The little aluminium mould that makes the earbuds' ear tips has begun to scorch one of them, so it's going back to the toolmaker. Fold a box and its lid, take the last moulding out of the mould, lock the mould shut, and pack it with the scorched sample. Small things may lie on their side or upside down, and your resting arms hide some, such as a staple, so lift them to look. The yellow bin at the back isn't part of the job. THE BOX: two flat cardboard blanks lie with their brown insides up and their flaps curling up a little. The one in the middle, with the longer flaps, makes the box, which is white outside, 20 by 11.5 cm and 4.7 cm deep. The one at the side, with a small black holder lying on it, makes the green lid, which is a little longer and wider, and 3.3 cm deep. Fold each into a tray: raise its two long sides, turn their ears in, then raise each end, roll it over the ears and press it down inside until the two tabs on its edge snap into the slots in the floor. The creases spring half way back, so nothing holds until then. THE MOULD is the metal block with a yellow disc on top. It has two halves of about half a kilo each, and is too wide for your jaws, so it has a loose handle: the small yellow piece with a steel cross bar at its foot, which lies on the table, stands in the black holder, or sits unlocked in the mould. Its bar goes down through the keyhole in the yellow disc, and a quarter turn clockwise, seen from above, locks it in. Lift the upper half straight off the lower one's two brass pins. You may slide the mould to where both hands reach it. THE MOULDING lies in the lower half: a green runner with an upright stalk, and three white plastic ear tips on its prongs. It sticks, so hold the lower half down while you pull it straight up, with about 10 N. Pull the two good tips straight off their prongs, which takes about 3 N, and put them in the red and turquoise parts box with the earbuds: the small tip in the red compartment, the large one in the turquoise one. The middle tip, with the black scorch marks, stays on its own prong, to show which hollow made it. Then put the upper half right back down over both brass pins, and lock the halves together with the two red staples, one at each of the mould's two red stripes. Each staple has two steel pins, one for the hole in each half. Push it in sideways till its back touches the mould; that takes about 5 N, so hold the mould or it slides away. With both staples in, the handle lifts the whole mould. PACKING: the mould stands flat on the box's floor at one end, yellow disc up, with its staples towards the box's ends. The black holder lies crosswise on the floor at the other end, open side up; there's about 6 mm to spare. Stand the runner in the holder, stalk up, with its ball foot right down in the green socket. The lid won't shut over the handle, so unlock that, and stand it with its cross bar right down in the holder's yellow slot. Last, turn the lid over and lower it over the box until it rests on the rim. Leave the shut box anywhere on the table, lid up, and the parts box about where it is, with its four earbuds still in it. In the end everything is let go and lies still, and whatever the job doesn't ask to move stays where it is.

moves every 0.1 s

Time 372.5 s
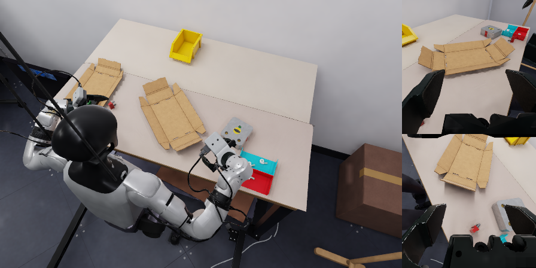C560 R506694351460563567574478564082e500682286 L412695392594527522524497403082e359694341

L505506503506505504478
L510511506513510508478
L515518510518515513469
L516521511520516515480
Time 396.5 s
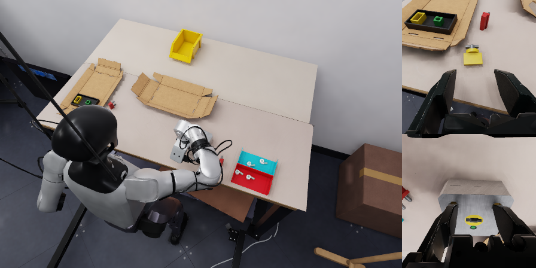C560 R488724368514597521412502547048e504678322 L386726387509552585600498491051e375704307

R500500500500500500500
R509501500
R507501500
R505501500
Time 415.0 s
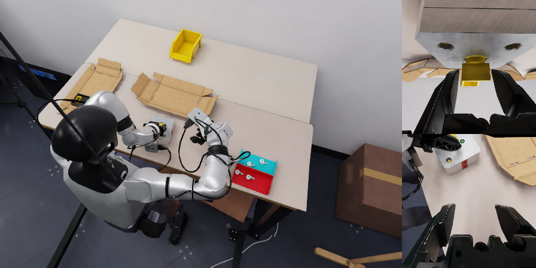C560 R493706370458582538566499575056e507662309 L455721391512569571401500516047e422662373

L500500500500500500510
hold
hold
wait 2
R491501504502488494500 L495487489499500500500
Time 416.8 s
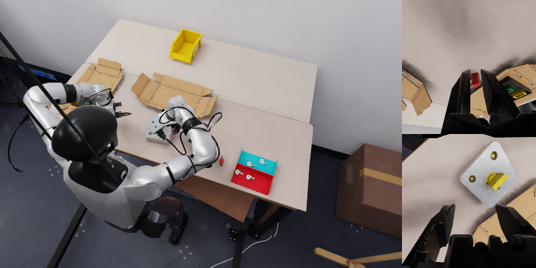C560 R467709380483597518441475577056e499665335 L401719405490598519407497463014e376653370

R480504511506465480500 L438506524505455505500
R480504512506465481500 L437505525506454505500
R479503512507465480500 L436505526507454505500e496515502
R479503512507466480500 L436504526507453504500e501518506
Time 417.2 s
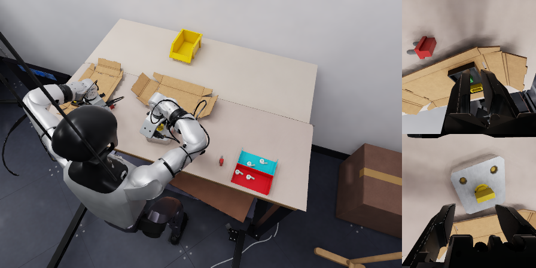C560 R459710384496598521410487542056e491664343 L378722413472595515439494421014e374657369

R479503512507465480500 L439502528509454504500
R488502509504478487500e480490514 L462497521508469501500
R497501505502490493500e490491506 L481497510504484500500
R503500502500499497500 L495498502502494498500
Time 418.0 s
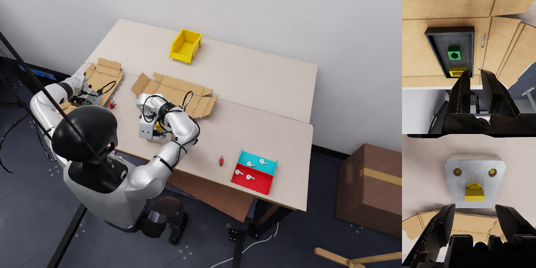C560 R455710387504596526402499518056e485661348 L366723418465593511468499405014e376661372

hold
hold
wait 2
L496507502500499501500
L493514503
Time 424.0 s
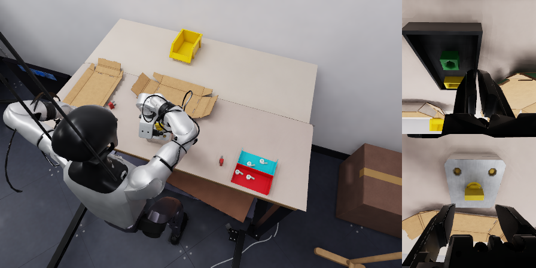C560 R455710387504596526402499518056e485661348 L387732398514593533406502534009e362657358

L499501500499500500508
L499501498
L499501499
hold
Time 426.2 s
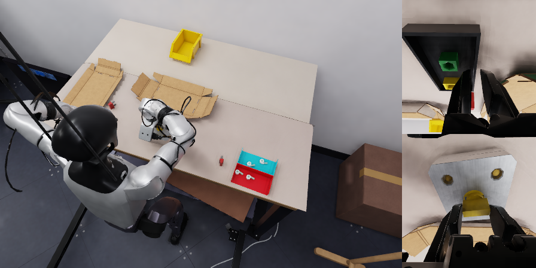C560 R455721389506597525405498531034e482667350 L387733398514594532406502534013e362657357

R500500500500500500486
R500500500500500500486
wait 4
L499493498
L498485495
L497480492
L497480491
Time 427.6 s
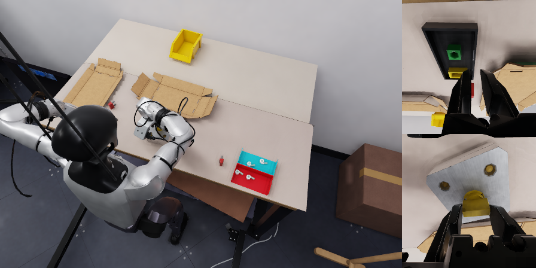C560 R455721389515596522418499557034e481669350 L386725396514594532406503534013e359656352

R501500499500541501490
R501500499501541501490
R501500499501541501490e484495507
R501500499500541500490e481493508
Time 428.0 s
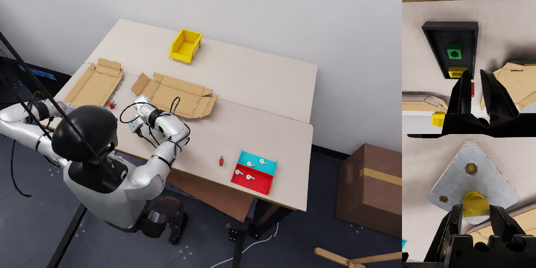C560 R455721389523596514453498588034e476670352 L386725396514594532406503534013e360656352

R502500499499541500490
R502500499500542500490
R502500500500542500490
R502500500500542500490
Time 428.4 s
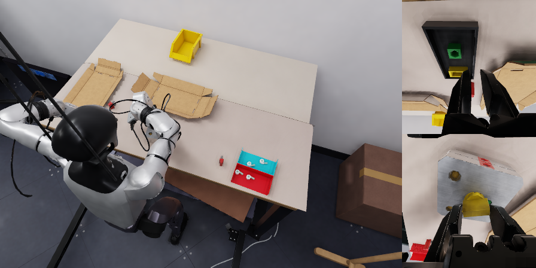C560 R454721388527596501499499600034e469669354 L386725396514594532406502534013e359656352

R503500500500542500490e474496504
R502500500501541500490e471496503
R502500499500527499490
R502499500500513499490
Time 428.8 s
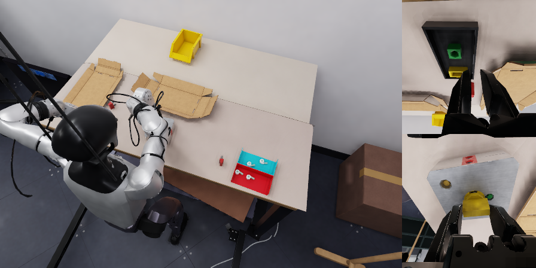C560 R454721388525596491538498593034e461669355 L386725396514594532406502534013e359656351

R502499500500503499490
R502499500
R502499500
R502499500
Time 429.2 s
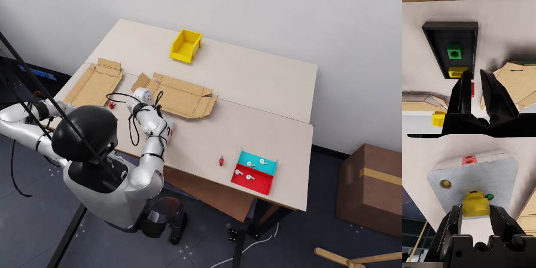C560 R454721388525596491539498592034e461669355 L386725396514594532406502534013e359656351

hold
hold
R501492500
R501484500
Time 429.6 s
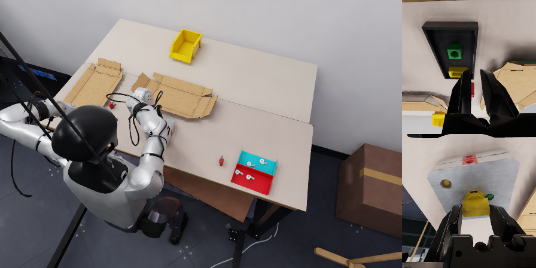C560 R455720388525596490540499592034e461668355 L386725396514594532406502534013e359656351

R501476501
R500471503
R514477498
R528485492e532476495
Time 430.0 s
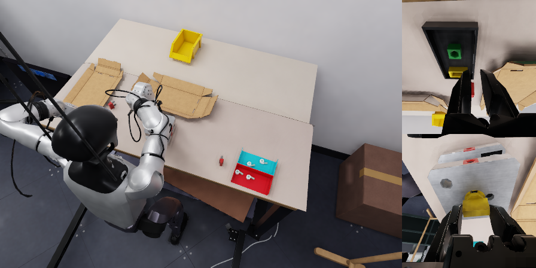C560 R458713387525596489541499591034e464663355 L386725396514594532406502534013e359656351

R527491492e529479494
R524496489
R526499488500497501490
R531498491
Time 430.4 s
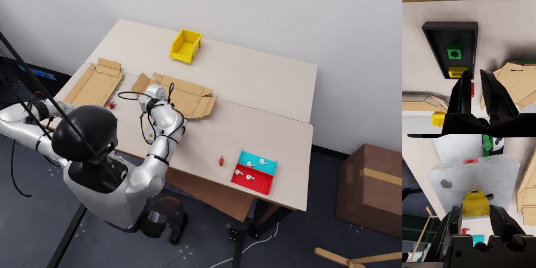C560 R470712383526596489542499591034e476658352 L386725396514594532406502534013e359656351

R530499490
R529500489501497501490
R529499491502497501490
R528504493502497501490
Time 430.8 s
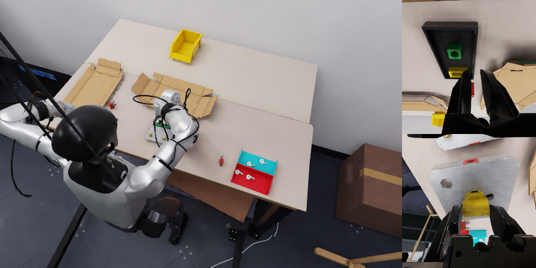C560 R482713378525596488543500590034e486657347 L386725396514594532406502534013e359656351

R528509493502496500490e519499485
R521507496502497500490e513499489
R518510497502497501490
R514512498502497501490
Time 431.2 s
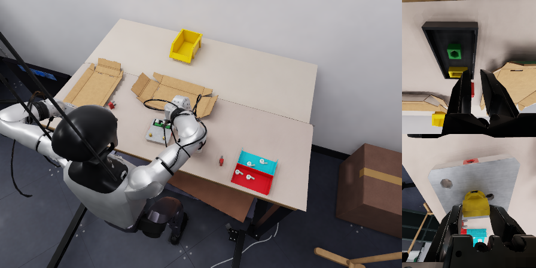C560 R489716375526596488541501591034e491658343 L386725396514594532406502534013e359656351

R516513498503498501490
R510505502503498500490
R507504504503498500490
R506505504503498500490
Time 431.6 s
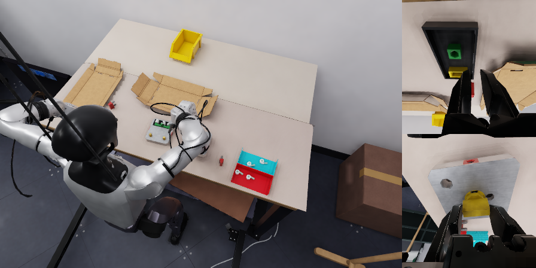C560 R494722373525596487540502591034e494660341 L386725396514594532406502534013e359656351

R508506503503499500490
R509504504504500500490
R507502505504500500490
R505502506503500500490
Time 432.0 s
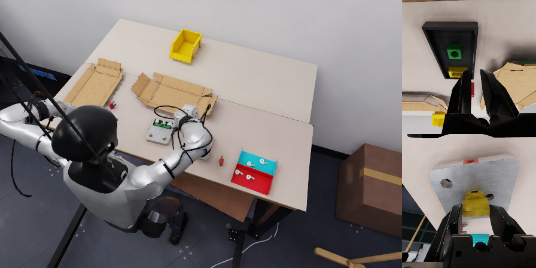C560 R496725372524596487540502592034e495662340 L386725396514594532406502534013e359656351

R503502507503499500490
R502504507503499499490
R501503507503499499490
R500500507503500500490
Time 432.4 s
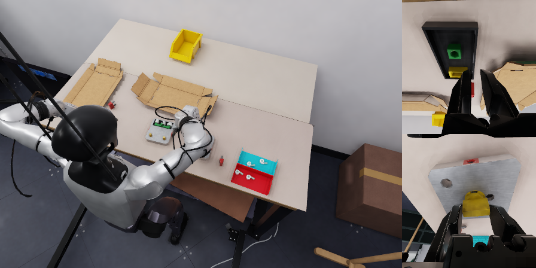C560 R496726372525596488540501592034e495663340 L386725396514594532406502534013e359656351

R500499505
R499499505
R499499504
R499499504
R499499504
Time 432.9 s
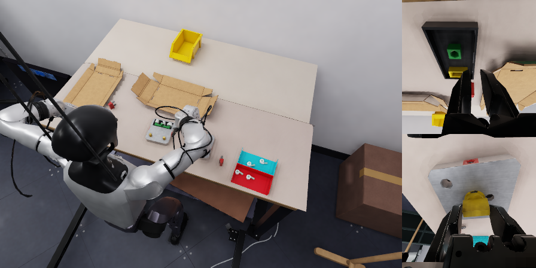C560 R496726372525596488540501591034e495663340 L386725396514594532406502534013e359656351

R500499504
R500499503
hold
hold
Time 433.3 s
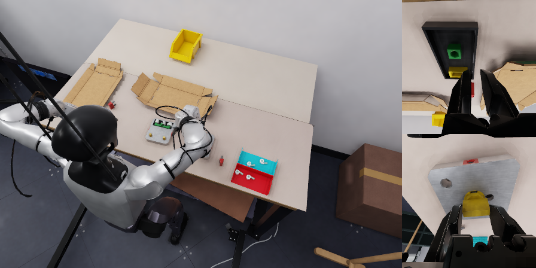C560 R496726373524596490540500592034e495663340 L386725396514594532406502534013e359656351

hold
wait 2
R500500500500500500514
hold
R500500500500500500496
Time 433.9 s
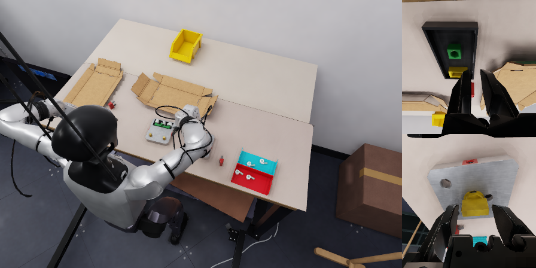C560 R496726373525596490540499592044e495663340 L386725396514594532406502534013e359656351

R500500499500500500490
R500500499500500500494
hold
hold
hold
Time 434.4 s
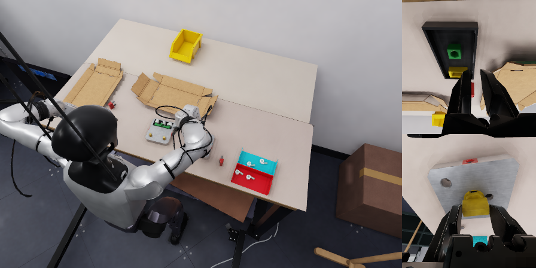C560 R497726373525596490540499591036e495663340 L386725396514594532406502534013e359656351

R500500500500499500516
R500500500500499500516
R499501498499500500510
R499501498
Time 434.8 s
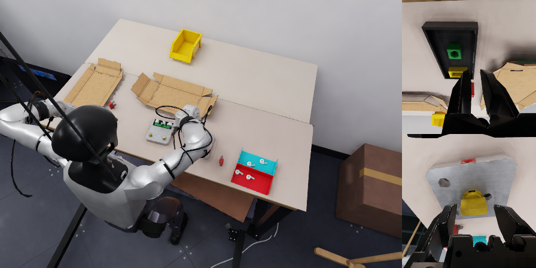C560 R497726374525596491540498592051e495663340 L386725396514594532406502534013e359656351

hold
hold
hold
R494484502
R489467504500499500500
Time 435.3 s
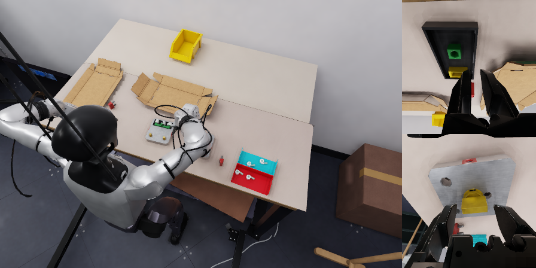C560 R496725374525596490540499591051e495662340 L386725396514594532406502534013e359656351

R488468504501494499478
R490481500500491498478
R489491499500488497467
R488491502501487496478
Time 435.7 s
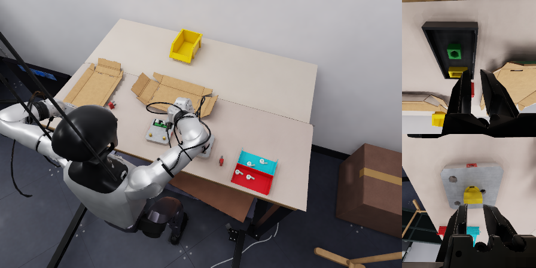C560 R491715375528596495529497596016e493656340 L386725396514594532406502534013e359656351

R483493503502482495479
R479495505503476493489
R472498506503467491500
R468500508504462490500
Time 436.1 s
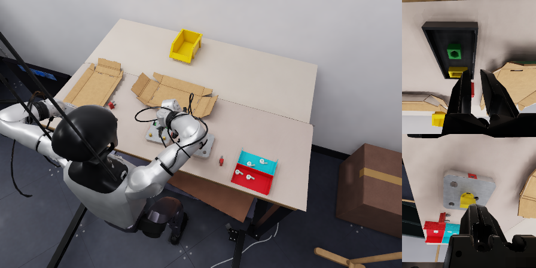C560 R484713376536593507499493600000e491653342 L386725396514594532406502534013e360655352

R464502508504459489500 L517490500494486499507
R463504508505458489500 L535480501487472499507
R462505508505458489500 L550479501481462496505
R462507508505458489500 L548484502479458495500
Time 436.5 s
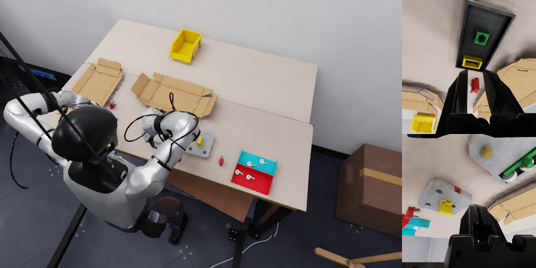C560 R471714379538587531450491586000e485652346 L397720397505597522400504506020e366654360

R464508508504458489500e484504511 L547489507480456495500
R466509507504458489500e486505510 L550489511481456496500
R464517508504458490500 L553490511481455496500
R460527506504458489500 L553489510481455495500e544509525
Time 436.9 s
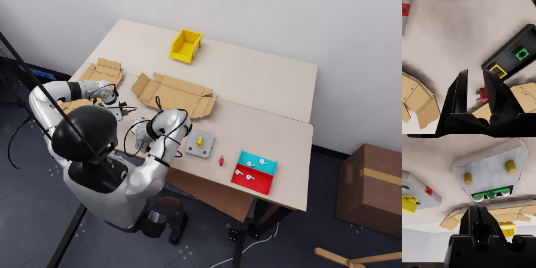C560 R457719382527581552413497549000e479653350 L414719399501600500409501458020e381654373

R474520505503473493500 L557489504484468494500e541511519
R492511504502489497500 L562488500487482493500
R503503504 L566487493490496492500
R503502502 L566490489491502492500
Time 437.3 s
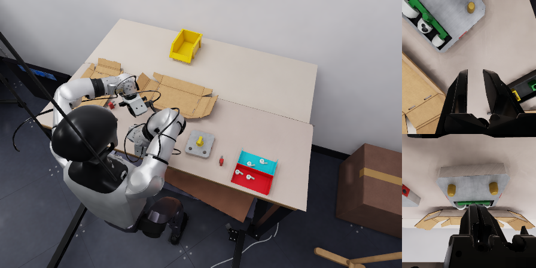C560 R452722382520579558406500533000e474655352 L435717398506599484418496443020e397659378

R502502501 L565499491492504492500
R502502501 L565507495493505492500
R502502501 L541504501496502494500
L518496506500499496500
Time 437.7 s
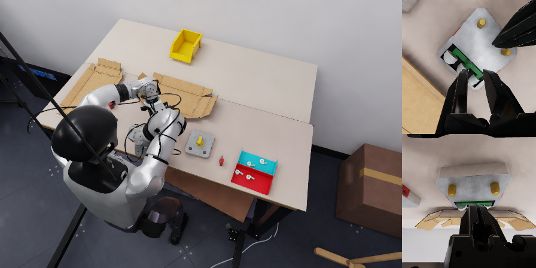C560 R453723383520579558406500534000e475656352 L454721394511596475415496448020e413667377

L502492508502497498500
L503494503
L503494503
L502493503
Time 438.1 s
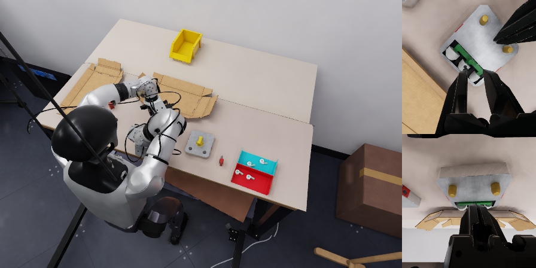C560 R453723383521579558406499534000e475656352 L454720395511596476415497447020e413666377

L502494502
L502497501
hold
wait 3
R500509500
